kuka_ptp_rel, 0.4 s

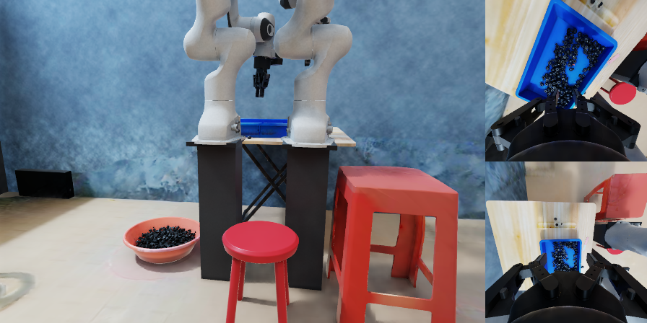R joints 1 -40 0 -154 0 111 45, 324 -155 844, -3 0 -100, -100 -1 3, 85. L joints -1 -28 -22 -164 -9 135 0, 312 52 716, -2 7 -100, -85 -52 -2, 33. Camera -1143 -119 712, 96 17 -21, 17 -99 0

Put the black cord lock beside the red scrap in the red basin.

L: PTP_REL {A1 2.98, A2 11.20, A3 -5.67, A4 0.71, A5 3.63, A6 9.13, A7 -14.87}
L: GRIP(33.1)
